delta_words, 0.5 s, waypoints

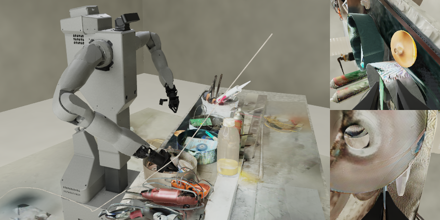R 59 843 1406, 83 55 4, 55 -83 2, 3. L 75 757 2063, 15 52 -84, -9 85 52, 21. Camera 907, 0 34 94, 100 0 0

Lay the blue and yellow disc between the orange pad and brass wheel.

R right 3 up 8 near 1 tipright 1 close 3 L right 0 open 2
